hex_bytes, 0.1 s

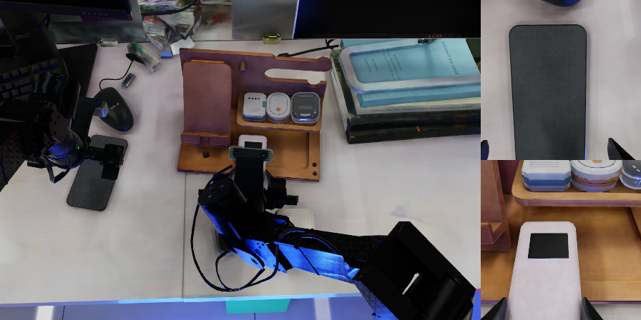R 24 806 423, 7 50 86, 100 -1 -8, 55. L -272 784 430, 4 97 26, 98 0 -18, 87. Camera 854, 1 87 49, 100 -1 0

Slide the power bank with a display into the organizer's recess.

83F7FF89980080080099E800800800800800800000
